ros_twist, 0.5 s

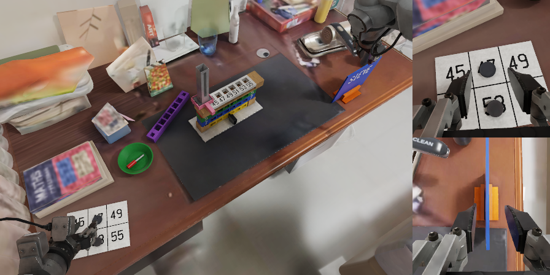R 602 -448 195, 6 -50 -87, -99 -12 0, 35. L 532 528 75, 57 -21 -79, -34 -94 0, 40. Camera 231 308 814, 47 -22 -86, -44 -90 -1

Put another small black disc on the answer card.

right_twist: {linear: {x: 0.000, y: 0.000, z: 0.000}, angular: {x: 0.00, y: 0.00, z: 0.00}}
right_gripper: {position: 0.035}
left_twist: {linear: {x: 0.001, y: -0.001, z: 0.041}, angular: {x: 0.00, y: 0.00, z: 0.00}}
left_gripper: {position: 0.040}
